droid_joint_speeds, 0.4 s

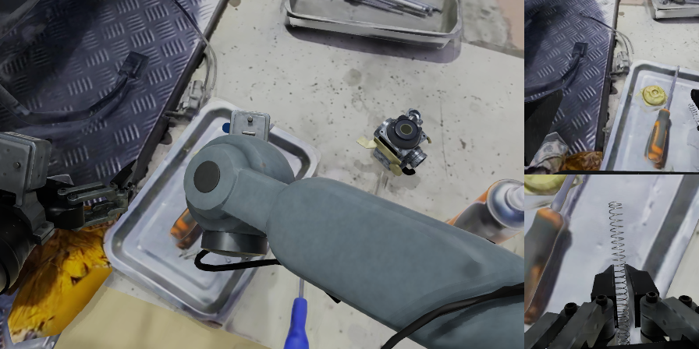R joints -22 82 -55 63 109 -20 57, 447 39 34, 24 2 -97, 3 -100 -1, 10. L joints 91 -77 -28 -116 -11 29 1, 431 210 235, 83 -11 -55, -13 -99 1, 101. Camera 224 -4 703, 40 5 -92, 13 -99 1

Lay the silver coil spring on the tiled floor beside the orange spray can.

[0.09, -0.26, 0.10, 0.39, 0.14, -0.09, 0.21, 1.00, 0.00, 0.00, 0.00, 0.00, 0.00, 0.00, 0.00, 0.00]
